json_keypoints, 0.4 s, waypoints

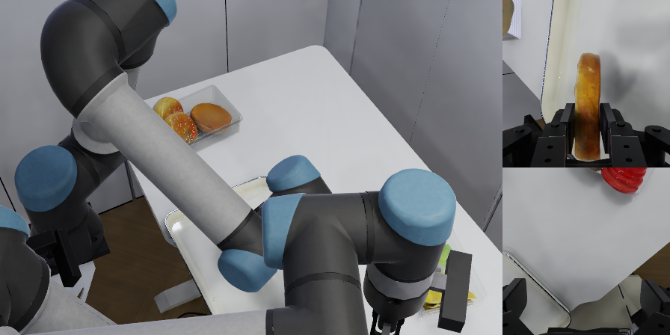R 333 -300 338, 3 -1 -100, -68 -73 -1, 85. L 325 65 94, -25 70 -67, 22 -63 -74, 20. Camera 1 -580 1157, 28 57 -77, 90 -44 0
{"right": {"points": [329.5, -298.9, 458.4, 368.3, -261.6, 339.0, 297.0, -338.6, 337.9]}, "left": {"points": [354.6, -18.4, 174.4, 329.2, 52.7, 79.0, 320.3, 78.0, 108.6]}}

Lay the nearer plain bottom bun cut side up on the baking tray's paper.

{"right": {"points": [329.5, -298.9, 458.4, 368.3, -261.6, 339.0, 296.9, -338.6, 337.8]}, "left": {"points": [353.5, -25.4, 160.2, 327.8, 46.3, 65.3, 318.9, 71.5, 95.3]}}
